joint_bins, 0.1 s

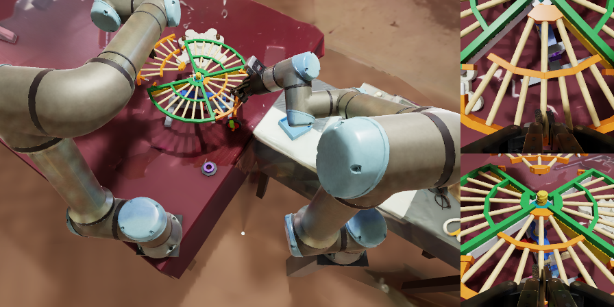R joints 98 -87 128 -161 -54 130, 465 56 198, 32 64 -70, 91 -40 5, 8. L joints 85 -77 90 -106 -94 -71, 597 364 239, 4 -6 -100, -92 39 -7, 7. Camera -198 44 975, 47 3 -88, 3 -100 -1

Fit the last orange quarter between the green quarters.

128 128 128 128 128 128 0 127 129 128 129 129 128 0
